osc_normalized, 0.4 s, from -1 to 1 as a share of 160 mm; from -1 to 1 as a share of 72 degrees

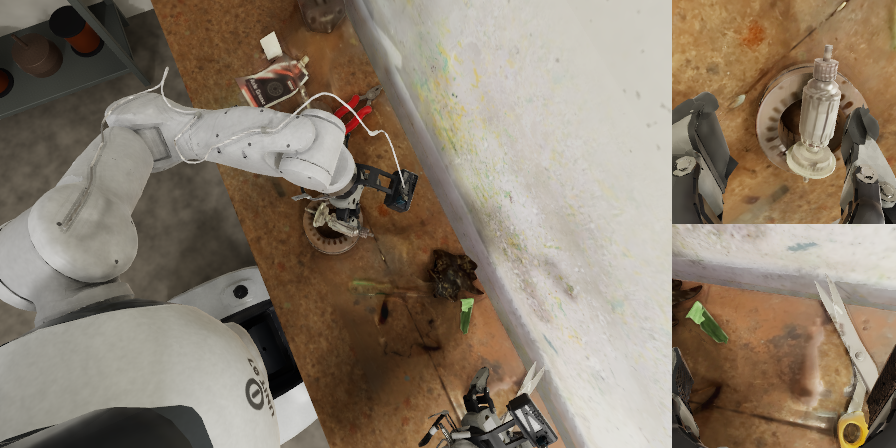R 462 -243 166, 82 11 -55, 14 -99 0, 120. L 386 197 155, 27 -26 -93, -68 -73 1, 75. Camera 259 57 909, 8 17 -98, 90 -44 0

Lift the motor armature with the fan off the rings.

[0.000, 0.000, 0.000, 0.000, 0.000, 0.000, -1.00, -0.185, -0.057, -0.160, 0.044, 0.037, -0.059, -0.16]
